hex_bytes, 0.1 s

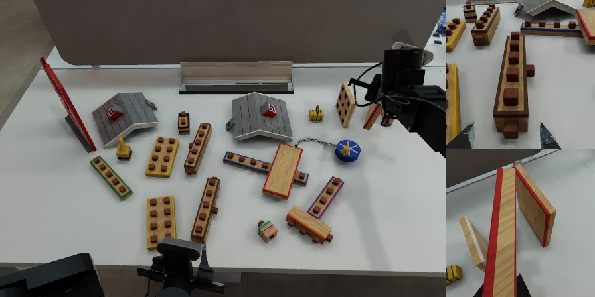R 360 506 586, 32 54 78, 89 11 -44, 16. L -87 657 281, 20 26 94, 98 2 -21, 47. Camera 701, -3 77 64, 100 3 0

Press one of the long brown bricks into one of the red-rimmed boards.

800800800800800800FFF800800800800800800768
